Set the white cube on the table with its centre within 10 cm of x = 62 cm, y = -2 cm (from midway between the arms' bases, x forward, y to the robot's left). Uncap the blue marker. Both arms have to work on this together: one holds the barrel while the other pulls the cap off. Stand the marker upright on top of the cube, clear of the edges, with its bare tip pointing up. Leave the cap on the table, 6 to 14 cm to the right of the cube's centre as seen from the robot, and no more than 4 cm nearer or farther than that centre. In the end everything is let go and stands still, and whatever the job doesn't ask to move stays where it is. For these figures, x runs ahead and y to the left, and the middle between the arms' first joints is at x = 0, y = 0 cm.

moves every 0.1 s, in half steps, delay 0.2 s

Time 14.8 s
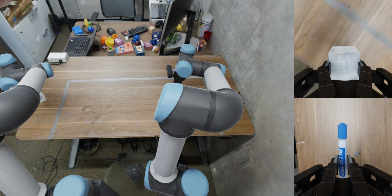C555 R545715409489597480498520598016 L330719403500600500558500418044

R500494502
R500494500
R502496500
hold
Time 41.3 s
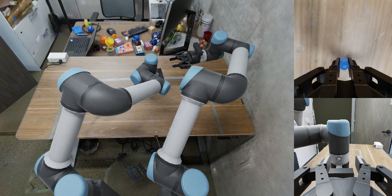C555 R539680441402511482482500598048 L507741432500600501519501402015

L497518496498500500525
L497516496498500500525
L497516496498500502525
L496514497498500502520
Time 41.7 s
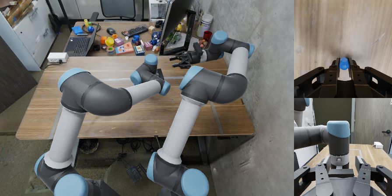C555 R539680441402511482482500598048 L507741432500600501519501402018

L496512497498500502506
L496508497
hold
hold
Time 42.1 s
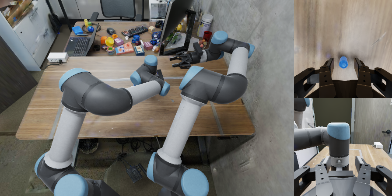C555 R539680441402511482482500598048 L507743432500600500519500402040

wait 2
L502496500
L502496502
L502466502
L502438502
L502390502
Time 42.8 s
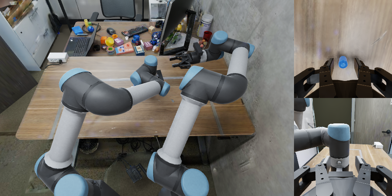C555 R539680441402511482482500598048 L506744432500600500519500402040

L502352502
L502322502
L502354502
L502344502
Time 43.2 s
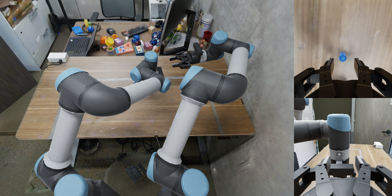C555 R539680441402511482482500598048 L506734432499600499519499402040

L502384502
L502416502
L502446502
L502468502
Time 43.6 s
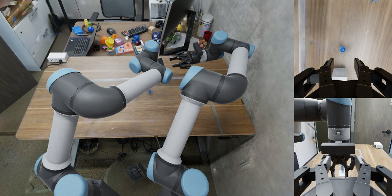C555 R539680441402511482482500598048 L506717432499600499519499402040

L504482503
L502492502
hold
L502506502
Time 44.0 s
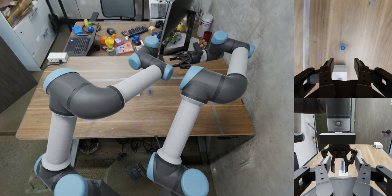C555 R539680441402511482482500598048 L506712432500600500519500402040

L500508500
L500508500
L500510500
L500510500
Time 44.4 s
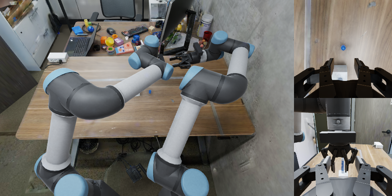C555 R539680441402511482482500598048 L507711432500600500519500402040

L498508498
L498508498
L498506498
L500504498
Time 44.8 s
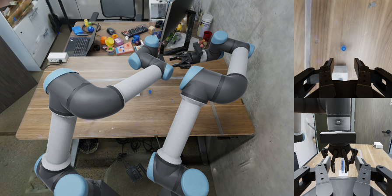C555 R539680441402511482482500598048 L507711432500600500519500402040

hold
hold
hold
hold
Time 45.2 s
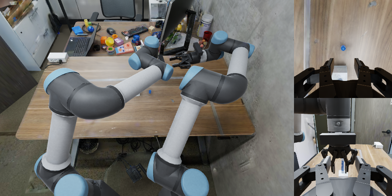C555 R539680441402511482482500598048 L506712432500600500519500402040

hold
hold
hold
hold
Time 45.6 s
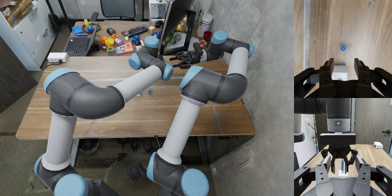C555 R539680441402511482482500598048 L506712432500600500519500402040

hold
hold
hold
hold
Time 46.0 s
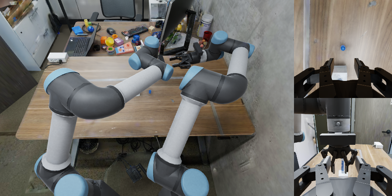C555 R539680441402511482482500598048 L506712432500600500519500402040

hold
hold
hold
hold
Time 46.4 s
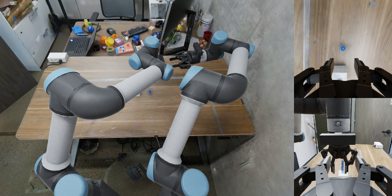C555 R539680441402511482482500598048 L507712432500600500519500402040

done
